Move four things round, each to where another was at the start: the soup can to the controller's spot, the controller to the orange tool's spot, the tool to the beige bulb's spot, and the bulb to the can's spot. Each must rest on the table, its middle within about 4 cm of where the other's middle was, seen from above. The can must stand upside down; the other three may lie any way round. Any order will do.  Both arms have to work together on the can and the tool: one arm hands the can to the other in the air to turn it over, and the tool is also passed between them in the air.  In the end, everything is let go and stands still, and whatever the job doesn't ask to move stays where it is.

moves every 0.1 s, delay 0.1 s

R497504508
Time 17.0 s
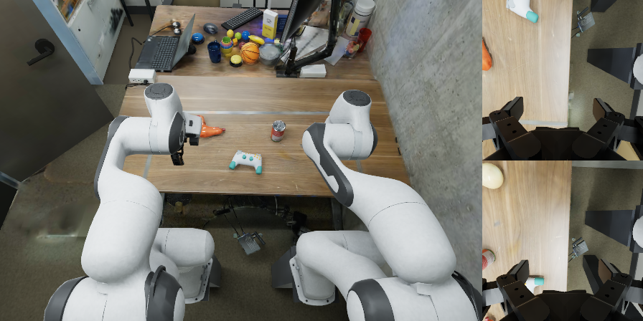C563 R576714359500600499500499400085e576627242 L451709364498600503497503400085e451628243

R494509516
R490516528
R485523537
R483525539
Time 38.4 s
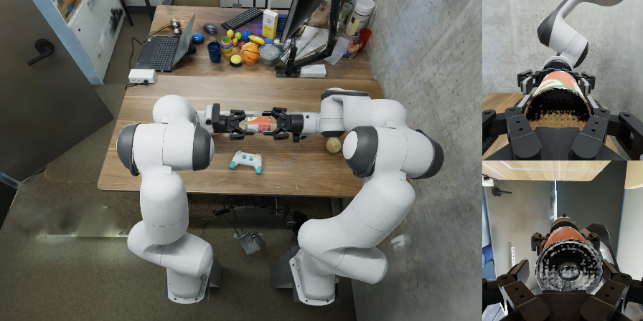C563 R525721406400499502498502400085e591634323 L517722405600501498498501400062e459633326

R548507497503497496500 L459495498501500501490
R551507498504495495500 L456495497501501502490
R551511499508492491500 L453496495501501508490
R549517500511488488500 L452497493501501513490
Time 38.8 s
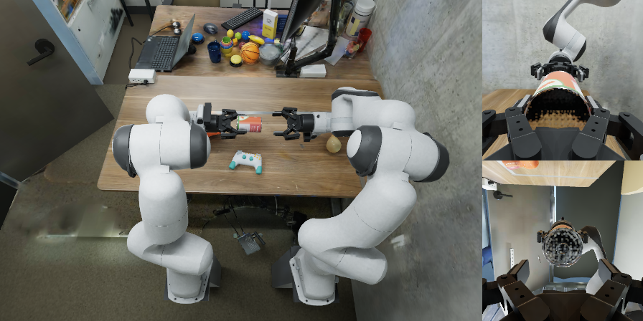C563 R539722406400505499501505400085e594634322 L506724406600505499499502400062e456633326

R534516501509490490500 L465494493500501511490
R531518502511488490500 L469492492500500513490
R530522501513486488500 L472492490500500516490
R535526501516484486500 L470493488501500520490
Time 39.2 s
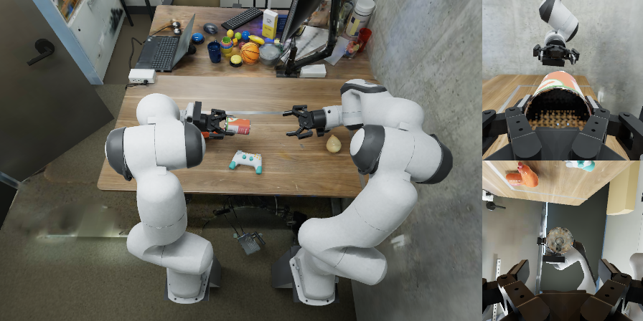C563 R548724406402517491511511401085e596635323 L496726406599517498497501400062e454632324

R539526503517483485500 L468493488501499521490
R540527504517483484500 L468492487501499521490
R540528505517482484500 L470493485501499521490
R539528505518482483500 L471495483501499521490
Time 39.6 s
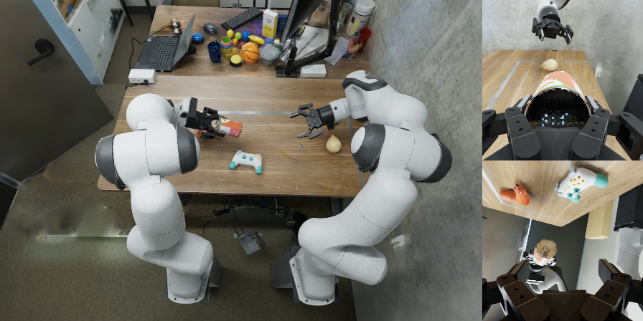C563 R561730406410537479531522407085e597637325 L486728405591541497496501400062e452628317

R539529506518482483500 L472496482501498521490
R539529506518482483500 L471497481501498521490
R539528505517482483500 L471497481502498521490
R540527505517482483500 L471496481502499521490
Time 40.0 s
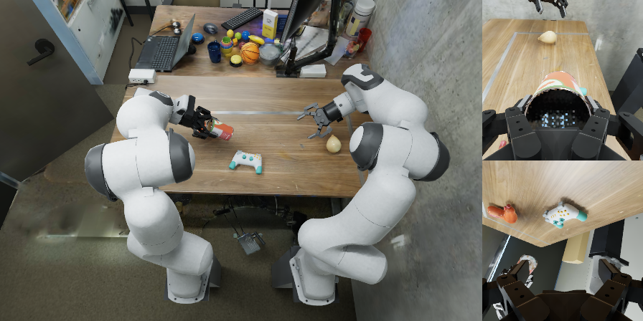C563 R571736408422557473550529418085e597638326 L477730404579561497496500400062e450624309

R541527505517482483500 L471496482502499521490
R542526505517482483500 L471496482502499521490
R542525504517482483500 L471497483502499521490
R542524503517481482500 L471498483502499521490
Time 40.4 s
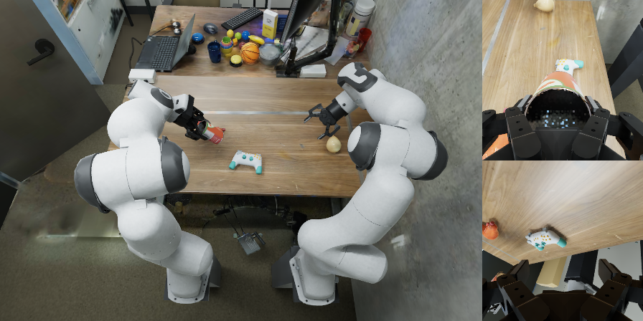C563 R583743410438573472566530431085e596638326 L467731402564577496496499400062e448622303

R542522501516481482500 L472498483503499521490
R542520499516481482500 L473498484503499521490
R541518497516481482500 L473498484503499521490
R541518494516481482500 L473498484503499521490
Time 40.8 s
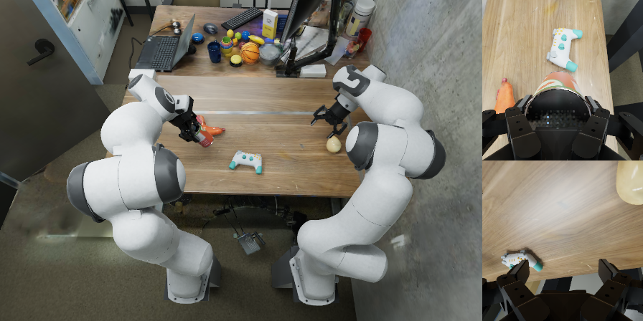C563 R595750414457587476581525447085e595637326 L458733400544590496496498400062e447621298

R541518492516481482500 L472498485504500521490
R540517490516481482500 L471498485504500520490
R538516490515481482500 L472498485504500519490
R528511488511485486500 L479497487504500514490
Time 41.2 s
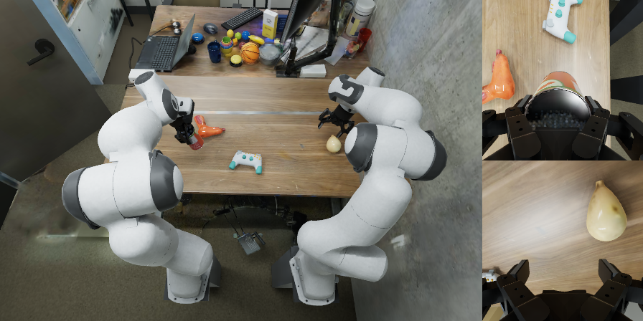C563 R605755415475595484591518462085e593636324 L450735398526596496496497400062e446620295

R523509488509486488500 L482496488504500512490
R521507489508487490500 L484496488504500511490
R520507490507488490500 L484495489504500511490
R519506489506489491500 L486495489504500509490
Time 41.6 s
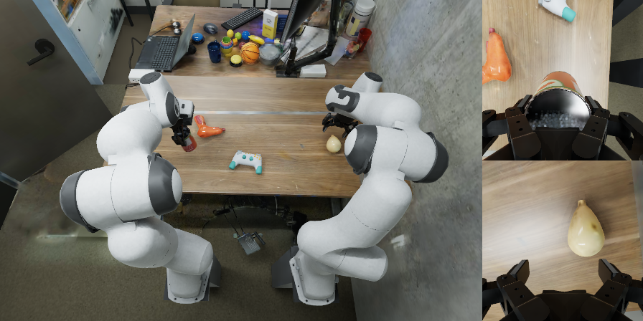C563 R613758416488599492596509473085e592634322 L444736397512599496497496400062e446620293

R516505489505490493500 L489494490504500508490
R513504489504491494500 L490494490504501507490
R512503489504491494500 L491494491504501506490
R512503489504491494500 L491494491504501506490
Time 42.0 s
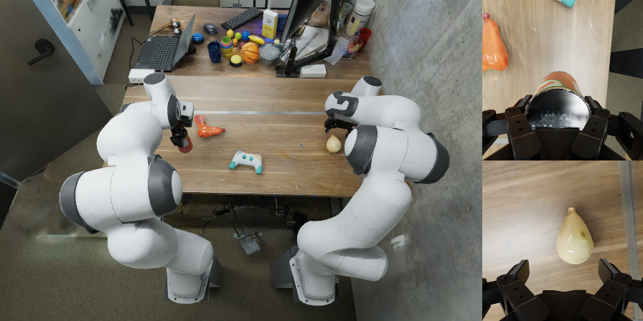C563 R616760416494600496597505478085e592634322 L441737396505600496497496400062e446620292

R512503489504491494500 L491494491504501506490
R509502489503492495500 L493494491504500505490
R506501489502493496500 L495493492504500503490
R504500489501494497500 L497493492504501502490
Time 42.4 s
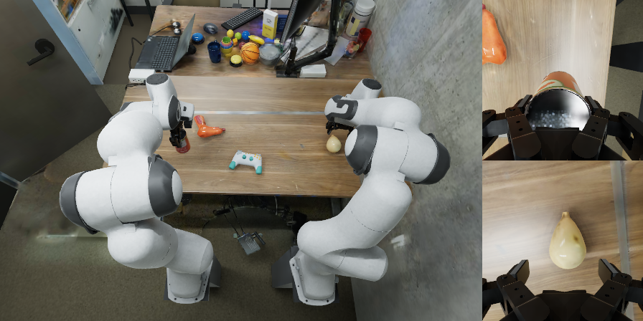C563 R619761416498600499598502481085e592633322 L439737396501600496497496400062e446620292

R503499489501495497500 L497492492505501502490
R503498489500495498500 L498492492505501502490
R503499489500495498500 L498492492504501502490
R502499490500496498500 L499493492504501501490
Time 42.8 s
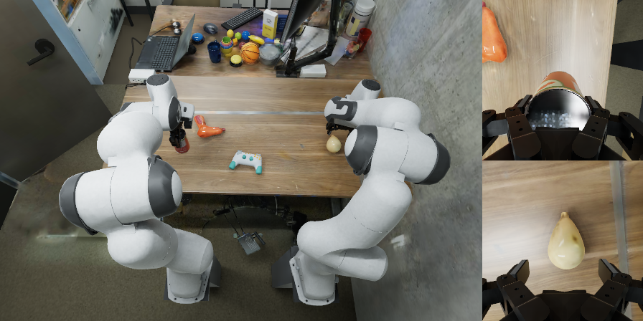C563 R619761415499600500598501483085e592633321 L439737396500600497497497400062e446620291

R502499493500497499500 L500493494
R500499496 L500495497
L500497499
hold
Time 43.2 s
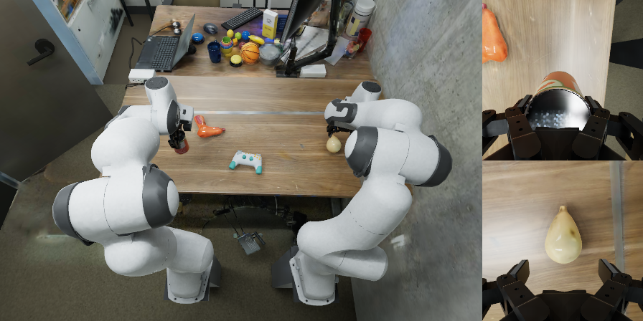C563 R619761413500600499599500486085e591632320 L439735393500600500496500400062e445619287

R500501502 L500502503
R500501502 L500503504
R501501502 L499503503
R501501502 L499503503
R500501502 L499503503
R501501502 L499503503
R501501502 L499503503
R501501502 L499502503
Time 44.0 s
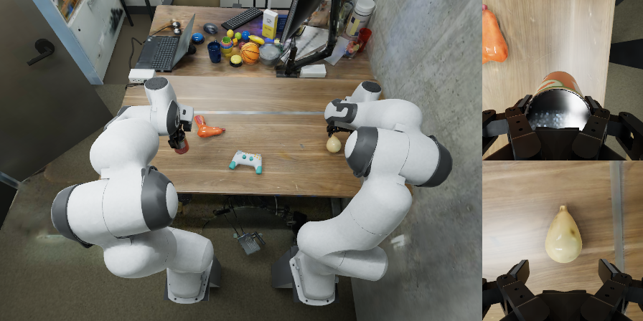C563 R619761413500600500599500486085e591632319 L439735393500600501496501400062e445619286

R500501502 L499501503
R500501502 L499500503
R501501502 L499499503
R501501502 L500498503
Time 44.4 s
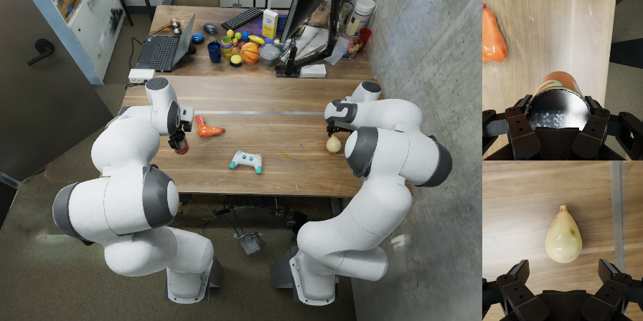C563 R619761413500600500599500486085e591632319 L439735394499600500496500400062e445619287

R500501502 L500498501
R500501502
R500502501
R500502501
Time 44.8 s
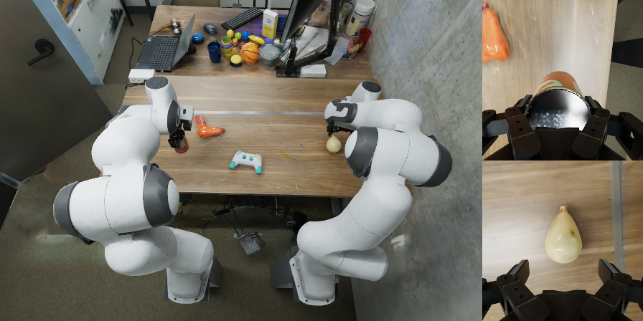C563 R619760413500600500599500486085e591632319 L439735394499600501496501400062e445619287

R500502501
hold
hold
hold
hold
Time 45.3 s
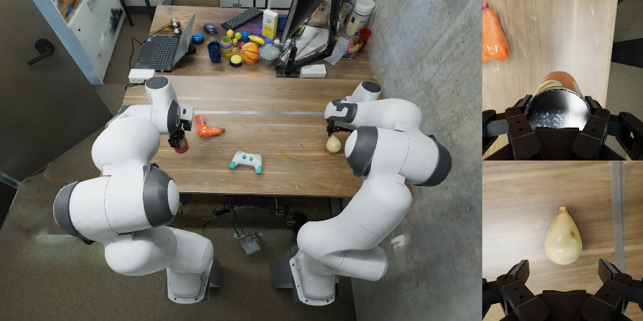C563 R619761413500600500599500486085e591632320 L439735394499600501496501400062e445619287

hold
R501510502
R501520505
R502534506
R502541508
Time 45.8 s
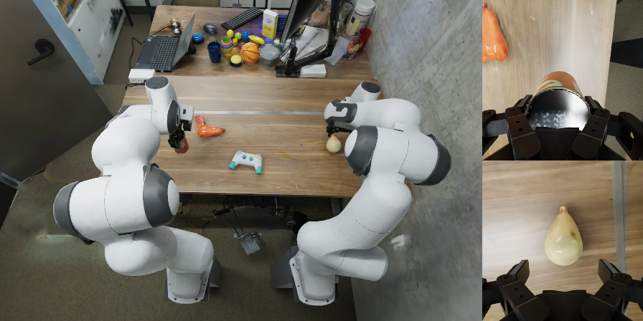C563 R619763414499600499599500486085e592633322 L439735394499600500496500400062e445619287

R502542507
R503537506
R503523505
R503517504
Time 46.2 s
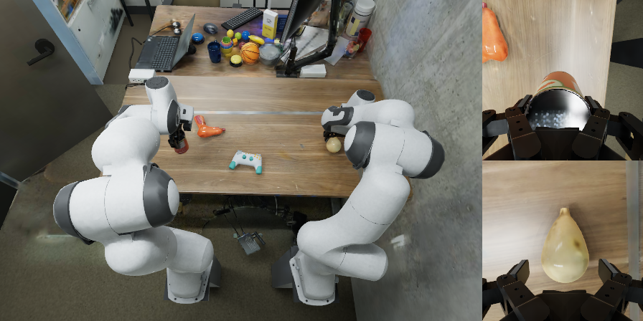C563 R619776414498600498599502486085e595639328 L439735394499600500496500400062e445619287

R503512503
R502511502
R502511501
R502511501
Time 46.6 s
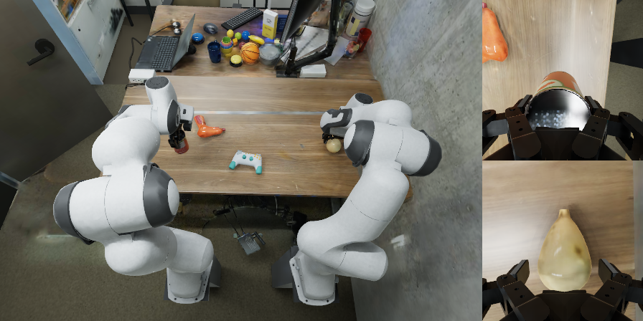C563 R619780415498600499599502486085e596641330 L439735394499600500496500400062e445619287

R502510501
R502508501
R502507501
R502507501
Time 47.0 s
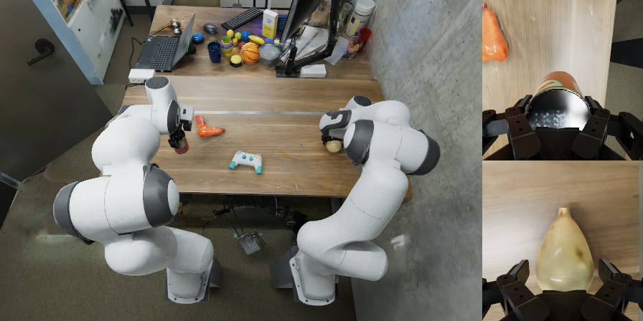C563 R619783414498600499599502486085e596642332 L439735394499600500496500400062e445619287

R502505502
R502504502
R502502502
R502501502
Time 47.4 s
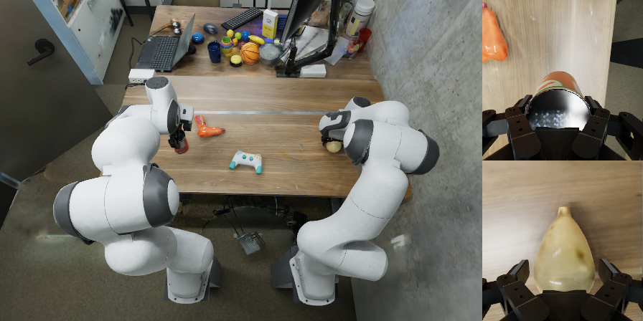C563 R619784414498600499599502486085e596643332 L439735394499600500496500400062e445619287

R502500502
R502500502
hold
hold
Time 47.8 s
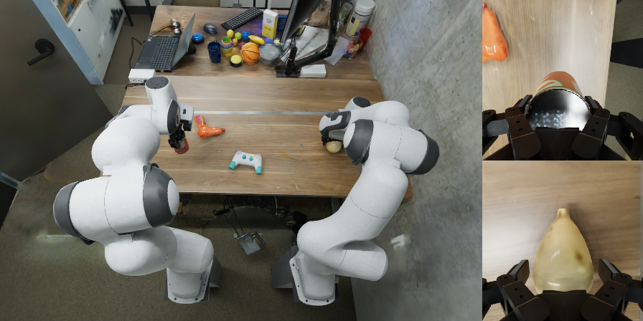C563 R620784415499600499599501487085e596643332 L439735394499600500496500400062e445619287

hold
hold
hold
hold
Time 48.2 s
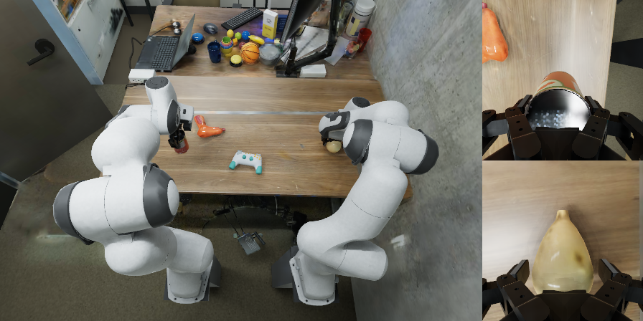C563 R620784415500600499599500486085e596643333 L439735394499600500496500400062e445619287

hold
R500500499500500500460
R500500499500500500460
R499500499500500500460
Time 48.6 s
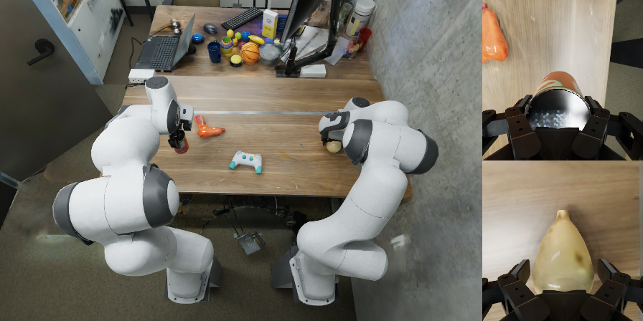C563 R620784415500600499599500486076e596643333 L439735394499600500496500400062e445619287

R499500499500500500460
R499500499500500500460
R499500499500500500460
R499500499500500500460
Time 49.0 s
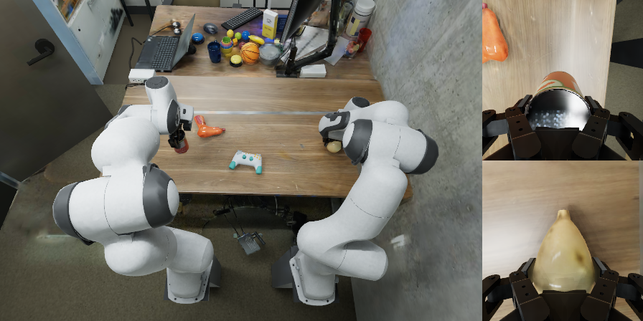C563 R620784415500600499599500486066e596643332 L439735394499600500496500400062e445619287

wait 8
R499489499
R499478499
R486462502500504500490
R474447504500507500490
R460451505500510500490
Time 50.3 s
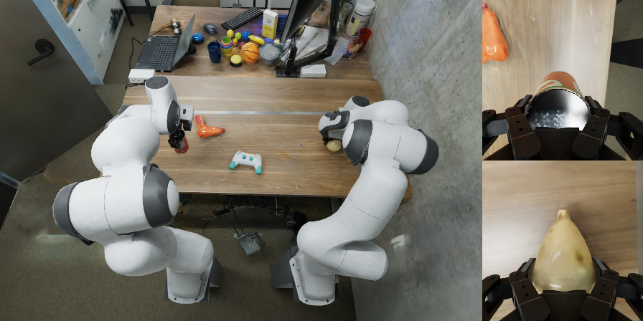C563 R618780416500600500598500483066e594641331 L439735394499600500496500400062e445619287

R452460505500512500490
R448473503499513501490
R461485500499510501490
R464491501498510502490
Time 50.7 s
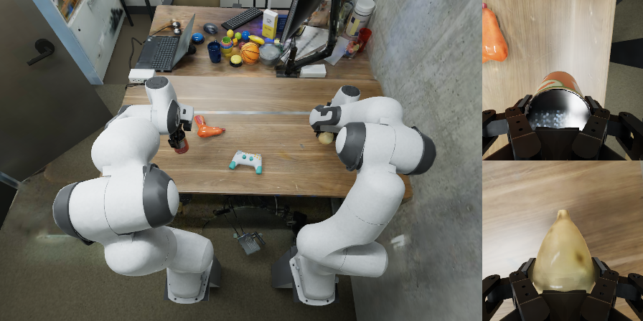C563 R605771420501600501596499472066e588637328 L439735394499600500496500400062e445619287

R465493503499511502490
R461493505499512502490
R466493505499510501490
R462493507499510501490
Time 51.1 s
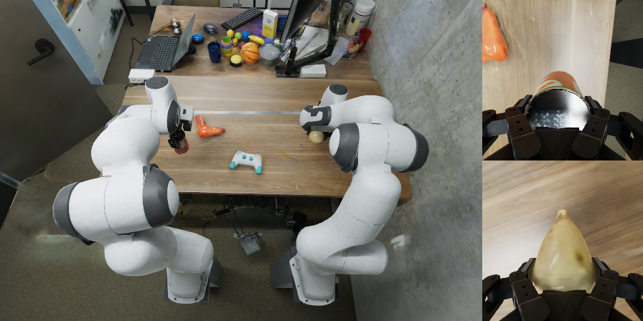C563 R594771421501600501593499462066e584637328 L439735394499600500496500400062e445619287

R461493509499511501490
R458493511499513501490
R467493511499510501490
R465493513499510501490
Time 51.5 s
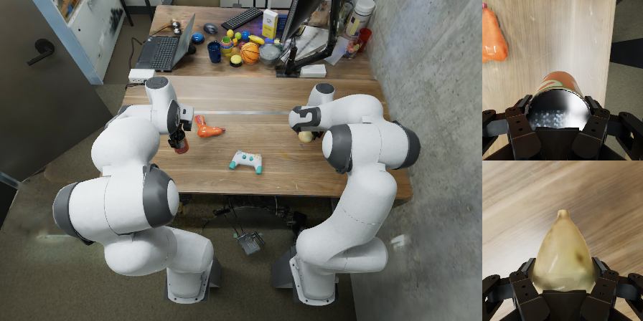C563 R580771422501600501587499451066e579637329 L439735394499600500496500400062e445619287

R464494514499511501490
R460495516498513501490
R467497515498510501490
R465500516498510501490
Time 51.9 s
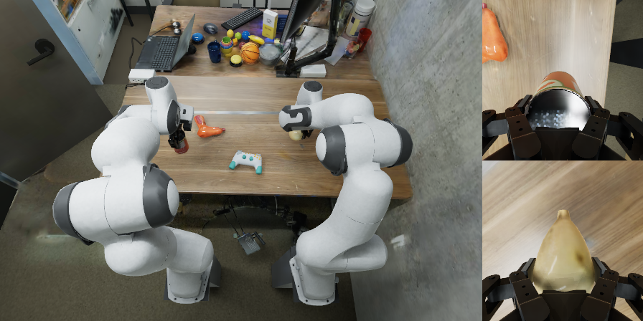C563 R570769424501600501582500442066e576637329 L439735394499600500496500400062e445619287

R464503517499511501490
R460504519499513501490
R467503517498510501490
R471512516498509501490
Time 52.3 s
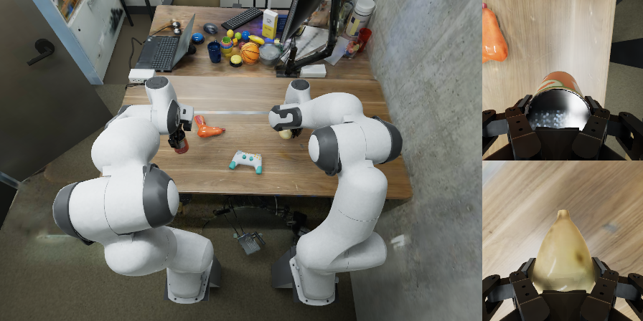C563 R557770427501600501574500432066e571639332 L439735394499600500496500400062e445619287

R477518515498507501490
R481522515498507501490
R483522515499506501490
R485519516500505501490
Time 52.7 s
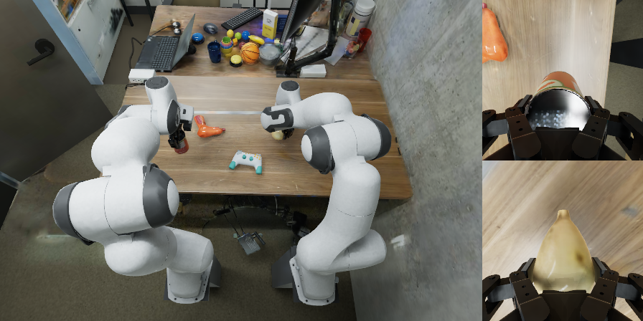C563 R550776428501600500569499428066e568643335 L439735394499600500496500400062e445619287

R490511515500504501490
R494509513
R498507512
R499507512
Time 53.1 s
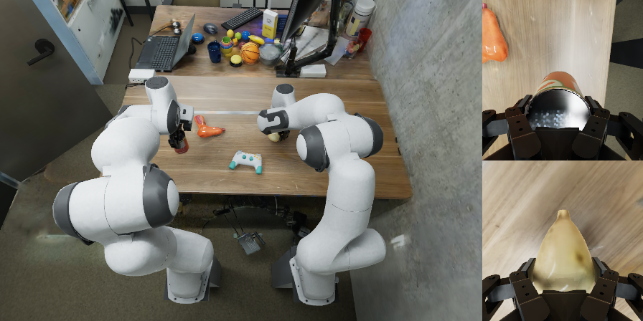C563 R548780429501600499567499426066e567646338 L439735394499600500496500400062e445619287

R499508511
R498509511
R498506511
R498506511
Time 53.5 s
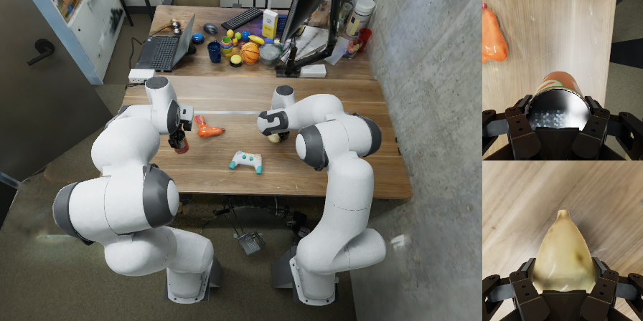C563 R548783428501600499567499426066e566647339 L439735394499600500496500400062e445619287

R498505512
R498503512
R498501511
R498500511
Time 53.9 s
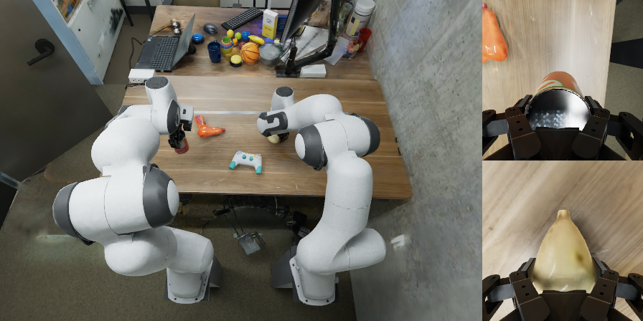C563 R548784429501600499567499426066e566648340 L439735394499600500496500400062e445619287

R499500511
R499500509
R499501506
R499500502
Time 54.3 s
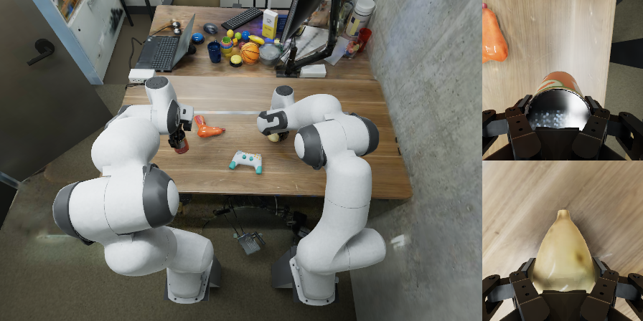C563 R548784431501600501567500425066e566649341 L439735394499600500496500400062e445619287

hold
R499500498
R499500497
R500500497
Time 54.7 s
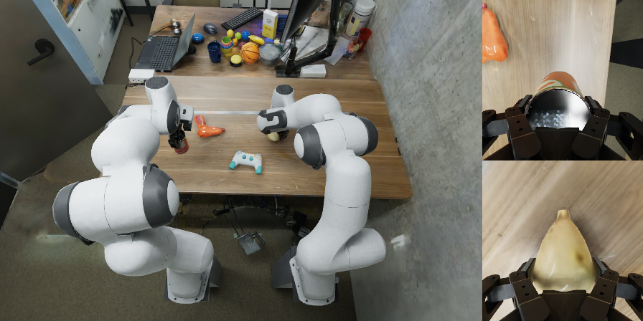C563 R547784432500600500566500425066e566650341 L439735394499600500496500400062e445619287

R500500498
R500500498
R500500498500499500519
R500500498500499500519
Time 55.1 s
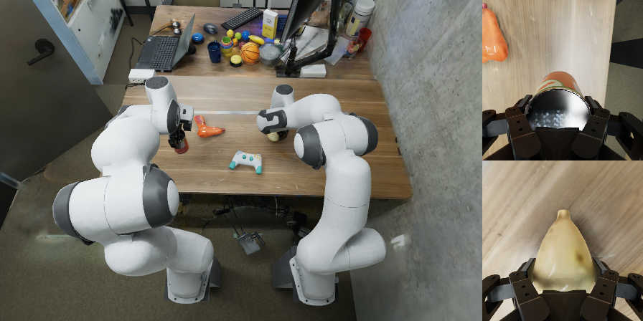C563 R547784432500600500566500425066e566650341 L439735394499600500496500400062e445619287

R500499498500499500519
R501498499500499500513
R501487499
R502476500
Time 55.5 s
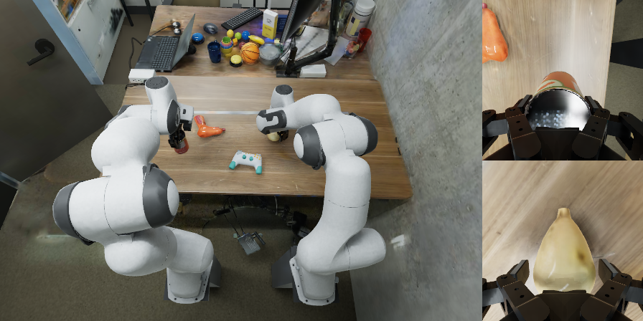C563 R547784431500600499566499425085e566649341 L439735394499600500496500400062e445619287

R501455499
R500435498500501501500
R492425488500508502500
R484424478500514503500
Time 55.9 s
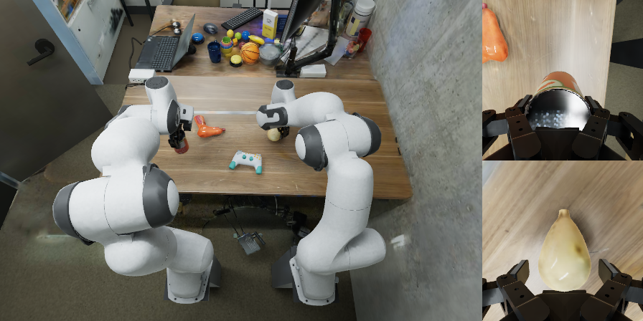C563 R547773432500600498565499424085e566644336 L439735394499600500496500400062e445619287

R476443466500520503500
R471464456500525503500
R479483461500520502500
R480495459499521502500
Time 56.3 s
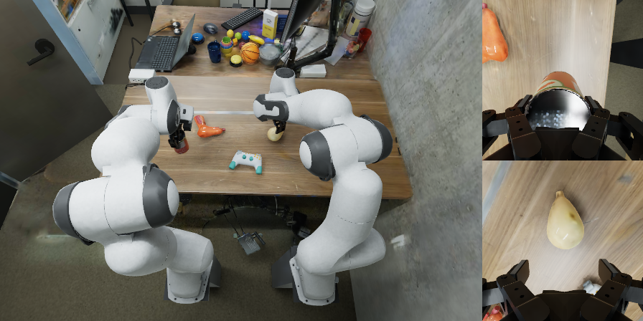C563 R538759425496600498550500413085e565636328 L439735394499600500496500400062e445619287

R480500461500524503500
R487500470501519502500
R484498468501521502500
R480497465501524503500
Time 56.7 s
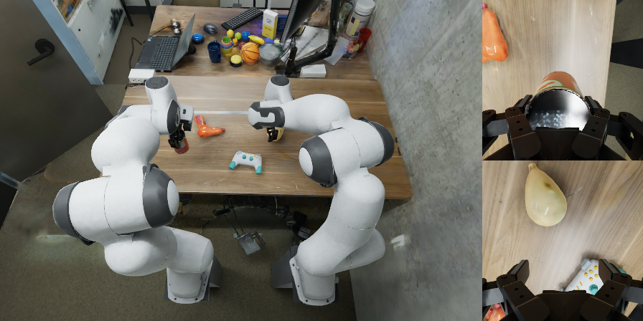C563 R532761416493600497533499406085e564634323 L439735394499600500496500400062e445619287

R484495471502519502500
R482495467502520502500
R481495466502522502500
R485494470502519502500
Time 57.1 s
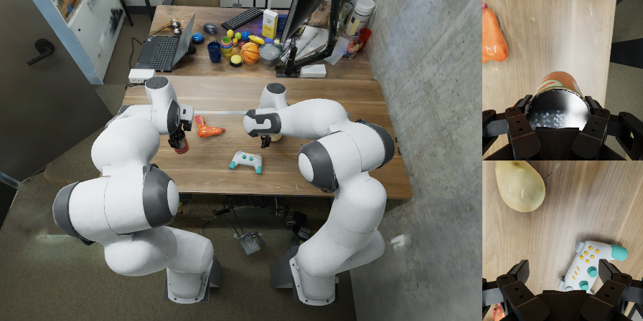C563 R526762410490599497517499401085e563632320 L439735394499600500496500400062e445619287

R486494471502518502500
R488494474502517502500
R489494476502516502500
R491495478502514502500
